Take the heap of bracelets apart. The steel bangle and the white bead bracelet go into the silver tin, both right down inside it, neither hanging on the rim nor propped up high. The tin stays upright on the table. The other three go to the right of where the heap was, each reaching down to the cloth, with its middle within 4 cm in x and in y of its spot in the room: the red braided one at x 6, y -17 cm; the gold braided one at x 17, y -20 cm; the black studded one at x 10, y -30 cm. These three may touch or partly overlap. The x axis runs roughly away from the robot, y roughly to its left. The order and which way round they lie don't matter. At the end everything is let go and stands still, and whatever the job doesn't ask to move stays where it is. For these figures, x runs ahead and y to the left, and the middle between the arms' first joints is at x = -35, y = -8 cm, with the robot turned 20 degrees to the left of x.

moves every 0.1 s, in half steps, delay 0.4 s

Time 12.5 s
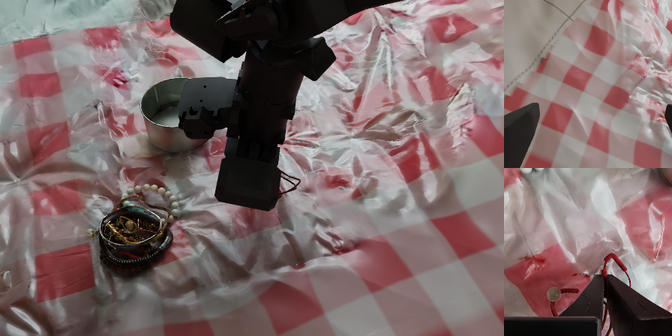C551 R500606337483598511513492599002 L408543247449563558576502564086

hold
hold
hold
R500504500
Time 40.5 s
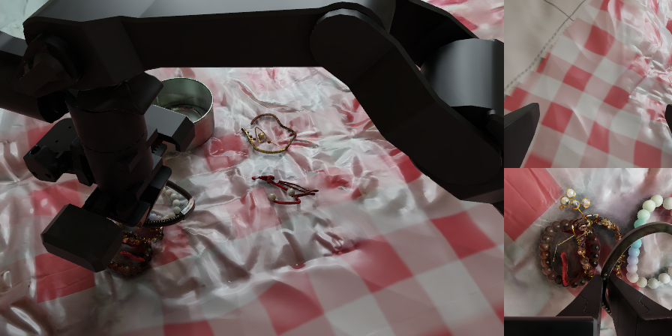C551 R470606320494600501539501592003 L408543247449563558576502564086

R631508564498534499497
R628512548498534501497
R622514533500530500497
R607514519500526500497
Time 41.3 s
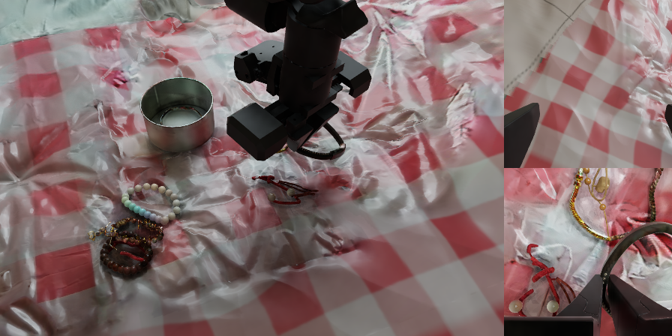C551 R517607347496600503576501566003 L408543247449563558576502564086

hold
hold
hold
hold
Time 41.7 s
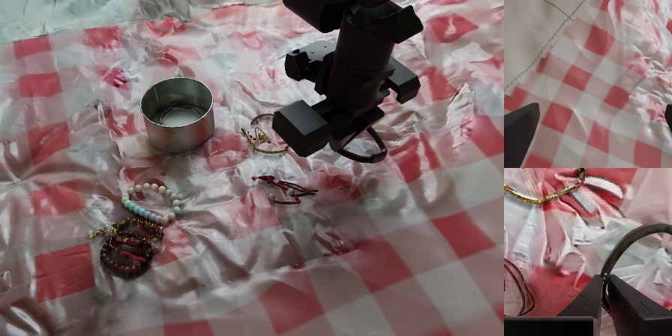C551 R528609348496600504582501558003 L408543247449563558576502564086

R499506498
R499514498
R500514500
R500512500
R500510500
R501508498
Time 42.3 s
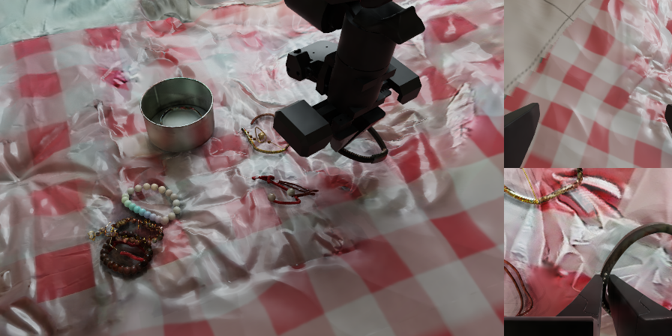C551 R528609348496600504582501557003 L408543247449563558576502564086

R500506500
R500506500
R500504500499500498517
R501502498499500498517
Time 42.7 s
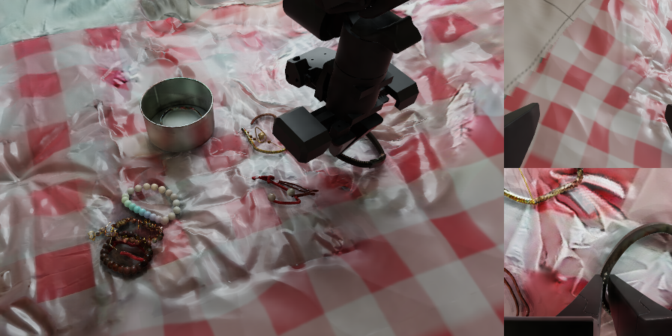C551 R528611348496600504582501558003 L408543247449563558576502564086

R500500500500500500514
hold
hold
hold
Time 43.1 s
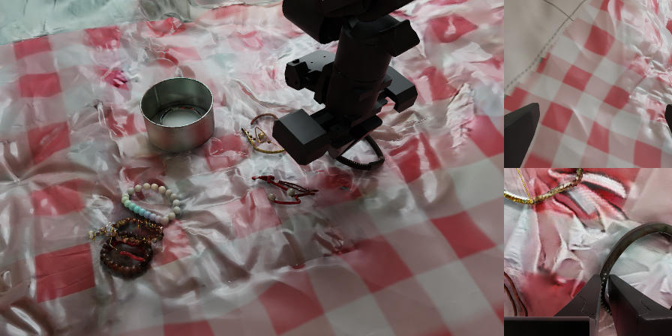C551 R528612348496600504582501558014 L408543247449563558576502564086

hold
hold
R500490500
R500480500
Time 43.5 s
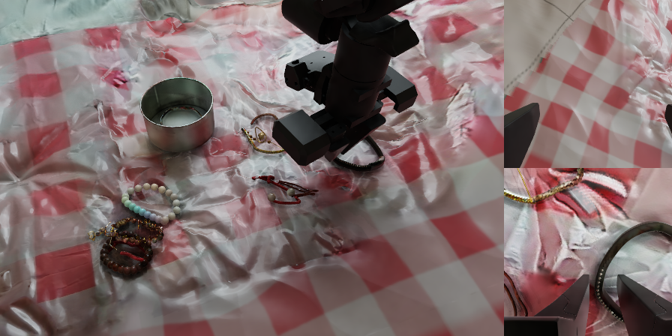C551 R528612348496600504582501558019 L408543247449563558576502564086

R500474500
R498472501
R500484500
R501494502
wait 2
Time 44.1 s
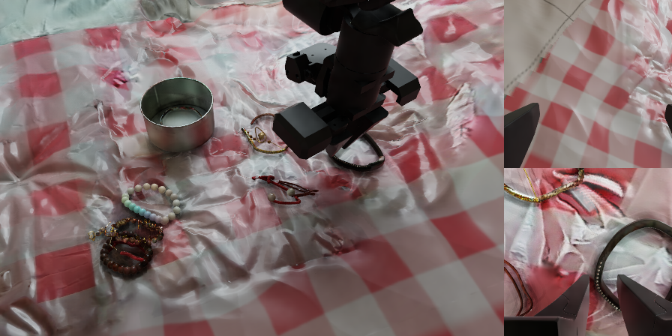C551 R528609348496600504582501558019 L408543247449563558576502564086

R494498502
R476496505500498500500
R454492507500494500500
R431490506498492501500
R413490500498488499500
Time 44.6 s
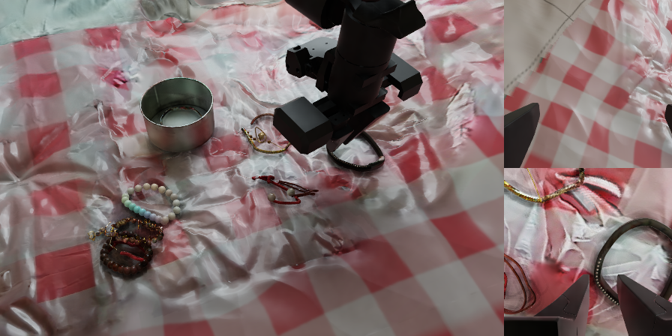C551 R528607348496600504582501558019 L408543247449563558576502564086

R401490495498488499500
R392492488500486500500
R387496477500486500500
R390500465498484499500
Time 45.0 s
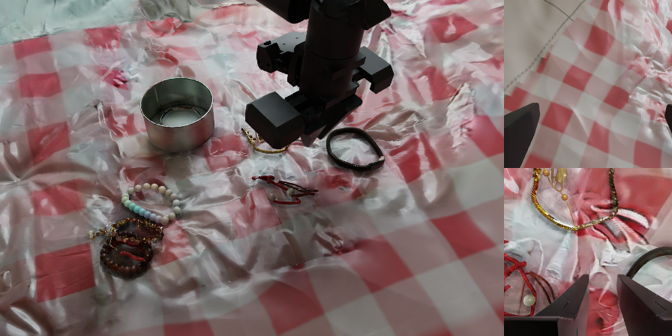C551 R518606349496600503579501562019 L408543247449563558576502564086

R396502457498486499500
R407506454498486499500
R422508452499488498500
R437508456500490500500
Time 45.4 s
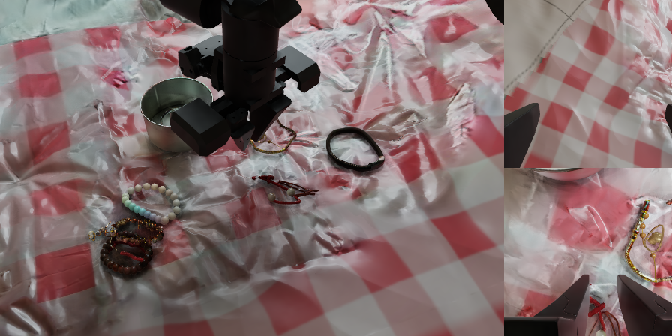C551 R496605346497600502572501569019 L408543247449563558576502564086

R454508463500492500500
R475504478
R490500493
hold
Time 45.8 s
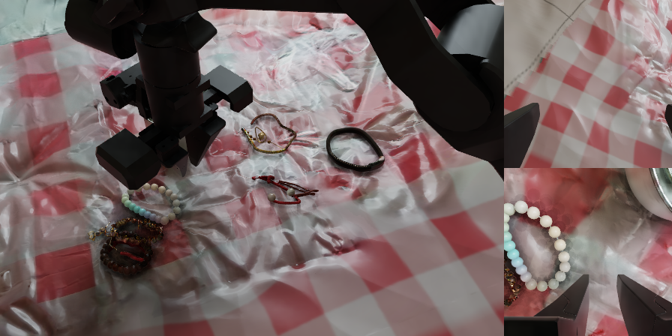C551 R478607336498600500565501576019 L408543247449563558576502564086

hold
hold
hold
R501510502
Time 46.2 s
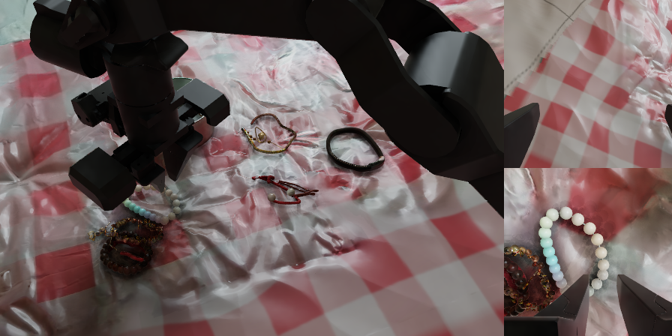C551 R474608333498600500563501578019 L408543247449563558576502564086

R502518501498498499500
R501524502
R501522502
R498520501
R500516500
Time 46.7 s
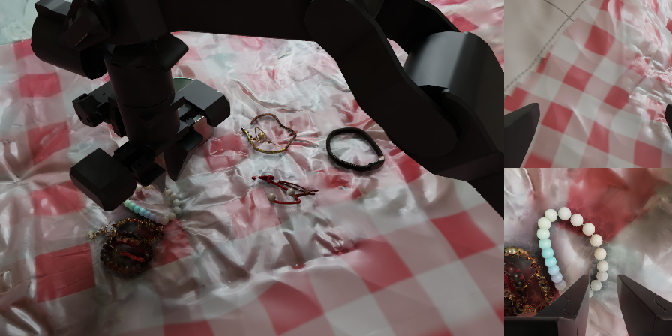C551 R474609333498600500563501578019 L408543247449563558576502564086

R500510500
R500506500
R498502501501500502481
R500500500500500500481
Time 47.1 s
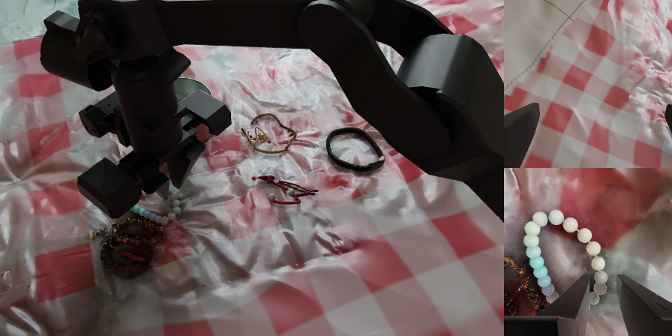C551 R474613333499600500563501578019 L408543247449563558576502564086

R500500500500500500493
R498500501500500500495
R500500500500500500495
R500500500500500500495
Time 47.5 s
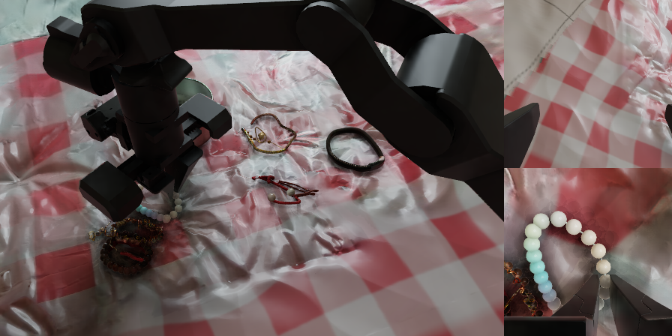C551 R474614333499600500563501578006 L408543247449563558576502564086

R500488500
R500478500501500502495
R498470501503500503495
R500472500
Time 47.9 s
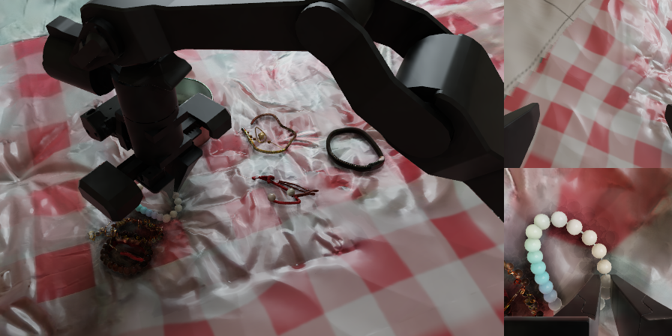C551 R474614333499600500563501578005 L408543247449563558576502564086

R499472502501500504495
R501472502
R500472500501500504495
R499472498
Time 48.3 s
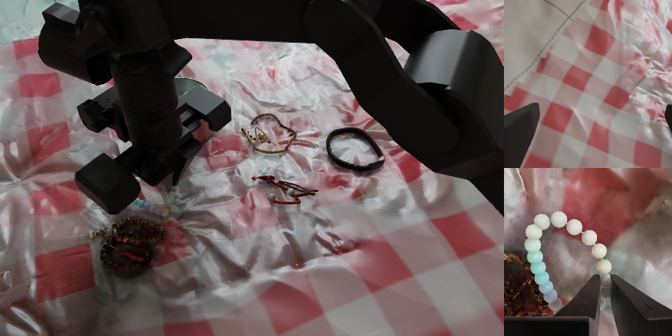C551 R474610333497600500563501578005 L408543247449563558576502564086

R500474500503500503495
R500472500
R502484501
R500494500
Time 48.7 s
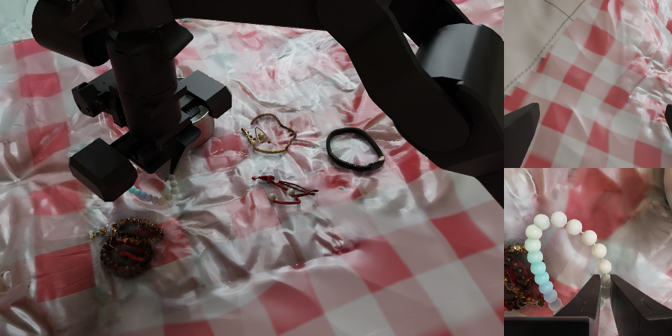C551 R474604333496600501563502578005 L408543247449563558576502564086

hold
hold
R500500506502498501495
R498498521507490502495
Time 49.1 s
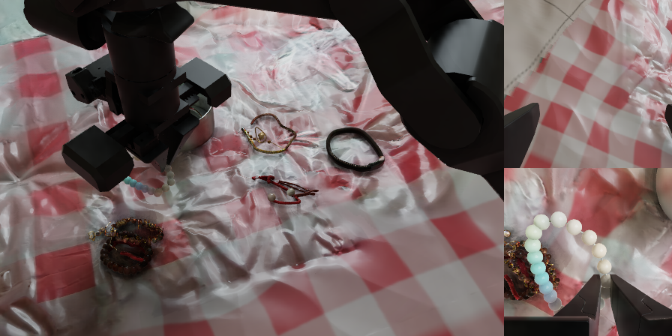C551 R474600333494600502562502578005 L408543247449563558576502564086

R498494542514480504495
R501488562522474504495
R503484576528468502495
R504480584532466501495
R507476588533464499495
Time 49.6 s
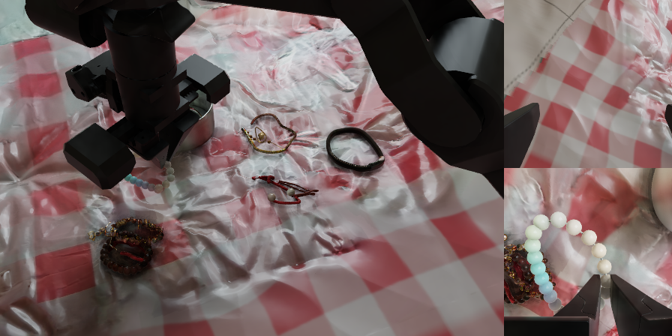C551 R473600336493600504559501581005 L408543247449563558576502564086

R511476586532466497495
R513476580529470494495
R513476567527476492495
R511480551521482492495
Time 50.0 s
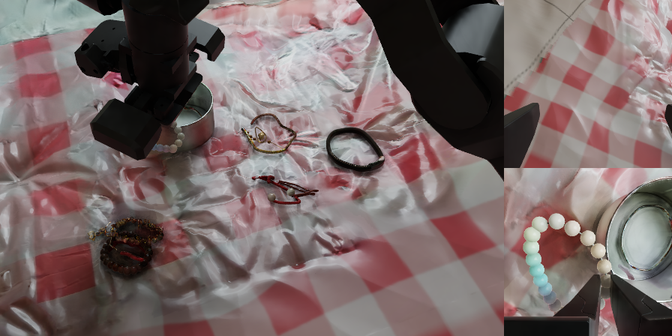C551 R474597351488597521539486591005 L408543247449563558576502564086

R507488531513488496495
R502494514506496498495
hold
hold
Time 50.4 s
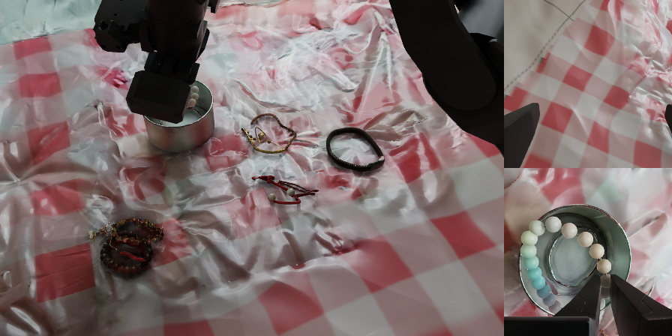C551 R476593366485592536520467592005 L408543247449563558576502564086

hold
hold
hold
R501510502
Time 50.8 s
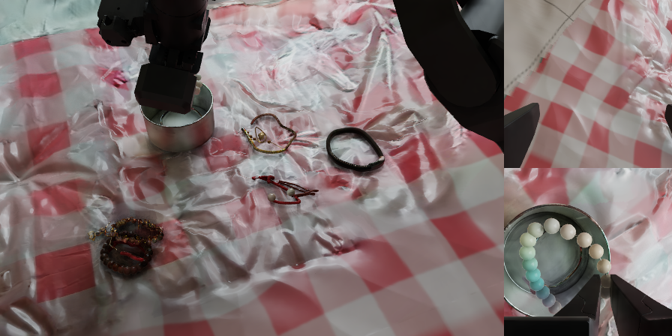C551 R477592368485591539516463592005 L408543247449563558576502564086

R499522502498500499495
R499528502497500497495
R498524501496500495495
R500526500496500495495
R500524500497500497495
R500526500497500497495
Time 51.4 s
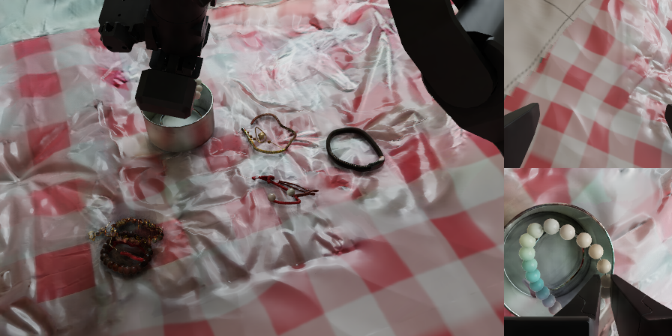C551 R476594369486591539516464592005 L408543247449563558576502564086

R502528499
R500526500
R500528500
R500524500
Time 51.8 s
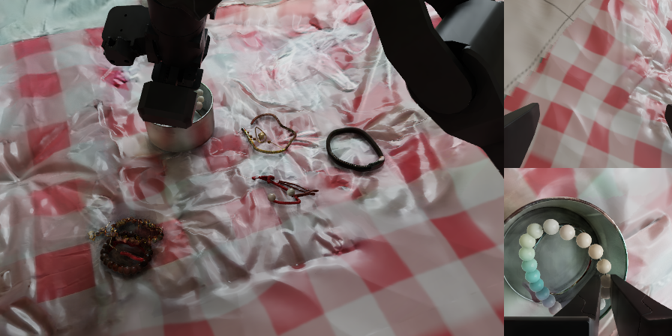C551 R477599369489592536515465593005 L408543247449563558576502564086

R500524500
R500518500
R500514500
R500512500
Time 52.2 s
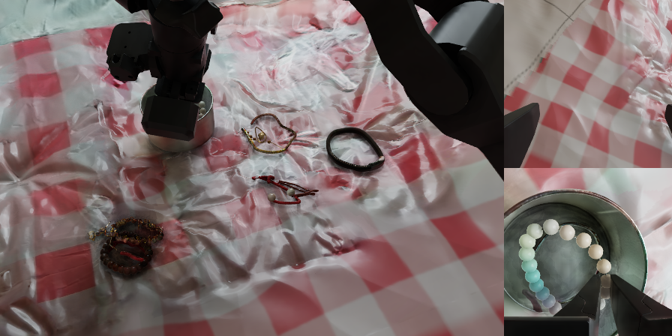C551 R477605368489593536514466593005 L408543247449563558576502564086

R500506500
R500504500498500501514
R500502500498500501512
R500500500500500500511
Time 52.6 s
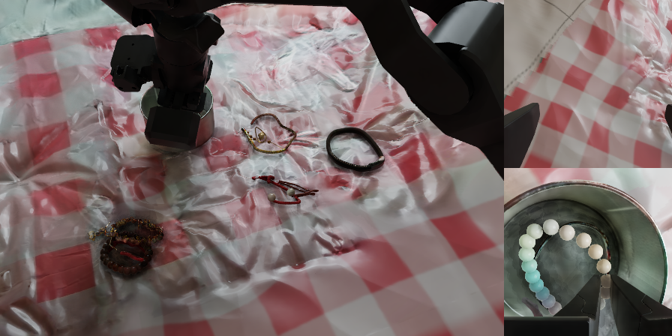C551 R477608368489593536514466593005 L408543247449563558576502564086

hold
hold
hold
hold
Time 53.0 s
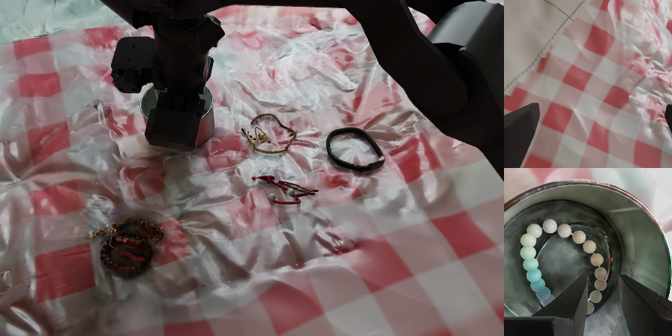C551 R477609368489593535515466593019 L408543247449563558576502564086

R500490500
R500478500
R500472500
R500470500502500501500
R500470500
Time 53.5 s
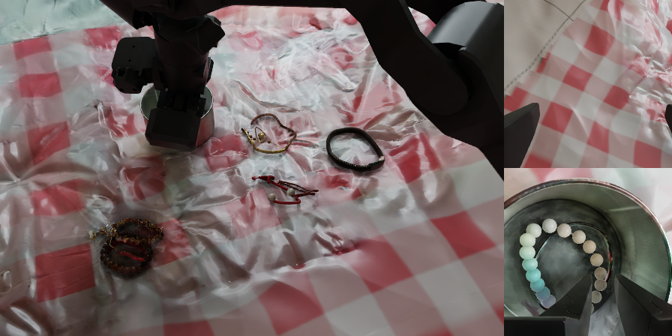C551 R477609368489593536515466593016 L408543247449563558576502564086

R498470501
R500472500501500502500
R500474500
R500486500
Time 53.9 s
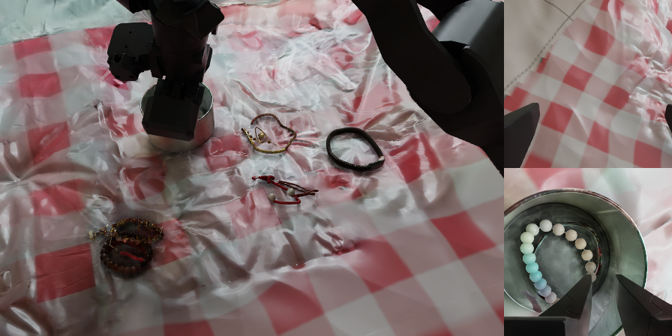C551 R477604369489593536515465593016 L408543247449563558576502564086

R500494500
hold
hold
hold
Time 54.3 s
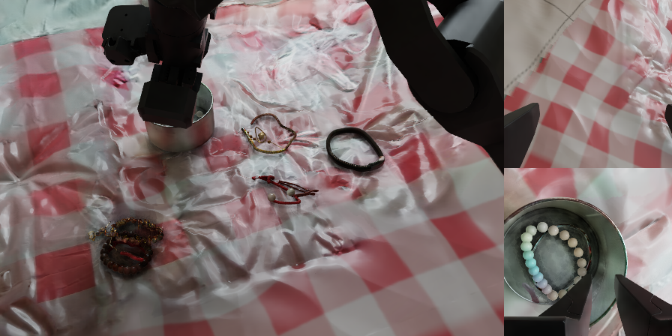C551 R476598369488592537515465592016 L408543247449563558576502564086

R505492494501498502540
R508484491502498501540
R510478491502500501540
R512478490500500500534
R513480488500500500521
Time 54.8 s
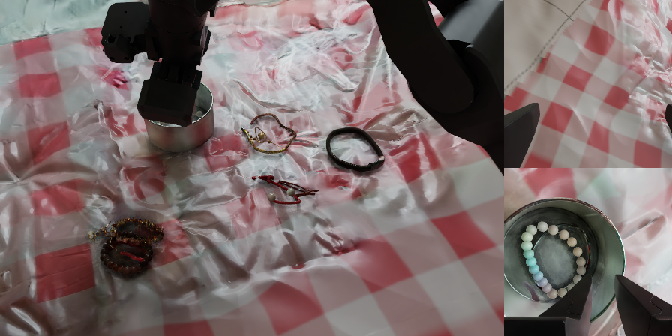C551 R477598368488592537515465592023 L408543247449563558576502564086

R513480488500500500505
R508490491
R502494499
hold
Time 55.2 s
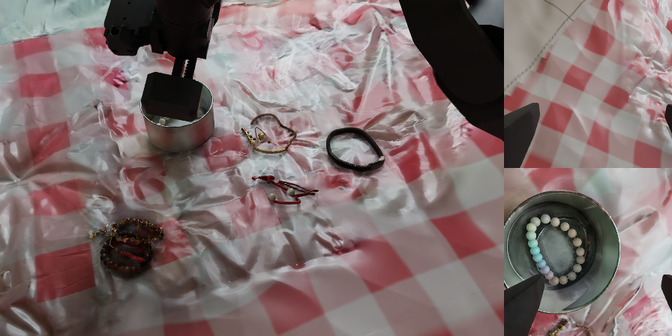C551 R478594367487592538515464592081 L408543247449563558576502564086

hold
hold
hold
hold
